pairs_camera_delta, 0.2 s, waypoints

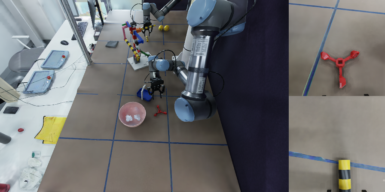R 30 -720 1696, 3 74 68, -99 10 -7, 50. L 100 14 1140, 12 93 35, -98 16 -10, 59. Camera 1016, -2 -58 -82

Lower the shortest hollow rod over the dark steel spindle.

R: position x=+1 y=+9 z=+8 rotation rx=+0.0 ry=-0.1 rz=+0.0 grip=+1 | L: position x=+0 y=+0 z=+0 grip=+1
